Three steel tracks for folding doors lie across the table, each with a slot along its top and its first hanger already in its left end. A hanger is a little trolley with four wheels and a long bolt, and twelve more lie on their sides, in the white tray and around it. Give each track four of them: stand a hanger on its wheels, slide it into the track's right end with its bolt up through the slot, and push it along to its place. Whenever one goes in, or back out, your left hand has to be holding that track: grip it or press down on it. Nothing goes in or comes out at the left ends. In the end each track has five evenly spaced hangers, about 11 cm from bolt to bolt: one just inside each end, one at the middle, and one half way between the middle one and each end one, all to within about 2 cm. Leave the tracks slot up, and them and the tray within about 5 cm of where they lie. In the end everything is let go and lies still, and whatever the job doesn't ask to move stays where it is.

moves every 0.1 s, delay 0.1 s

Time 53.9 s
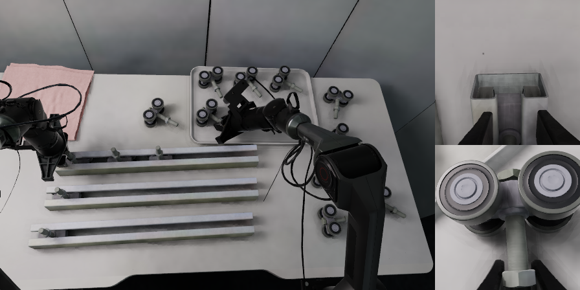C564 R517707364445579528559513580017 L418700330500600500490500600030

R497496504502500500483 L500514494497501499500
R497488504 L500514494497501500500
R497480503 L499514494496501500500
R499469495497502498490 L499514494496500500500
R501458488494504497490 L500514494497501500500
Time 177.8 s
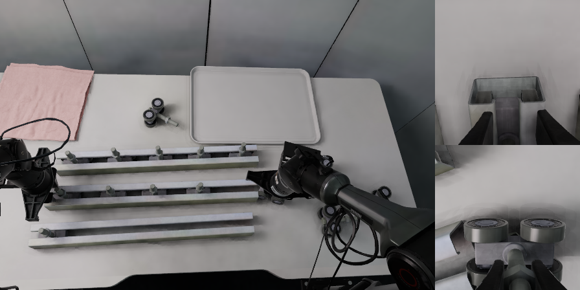C564 R552695312503599513597500476018 L415700307499600499494501600029

R495504499498480499500 L501511495497499500500
R495504499499481499500 L501511495
R493503500499485499500 L501511495497499499500
R491504501499488500500 L502511495497499499500
R491504500498491500500 L502511495497499499500
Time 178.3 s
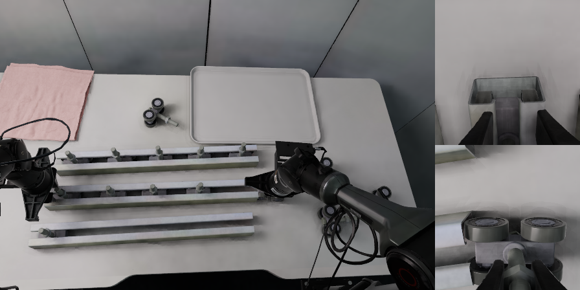C564 R551694312502599513600498499018 L415700307499600499494501600029

R490504500498493500500 L501511495497499499500
R489504500498494500500 L501511495
R488503501499494501500 L501511495
R488503501499495501500 L501511494497499500500
R487502502499496501500 L501511495
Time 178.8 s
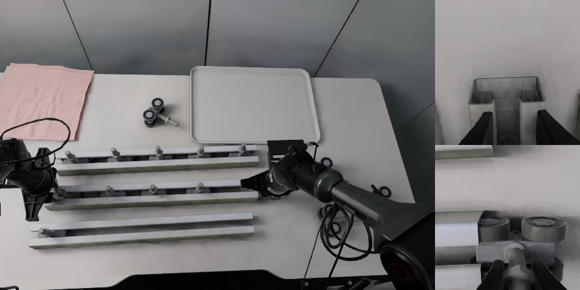C564 R548695313502599513600497507018 L415700307499600499494501600029

R487502502499496501500 L501511495
R488502501 L502511495497499499500
R489503500 L502511495497499499500
R490503500 L501511495497499499500
R490503500 L501511495497499499500
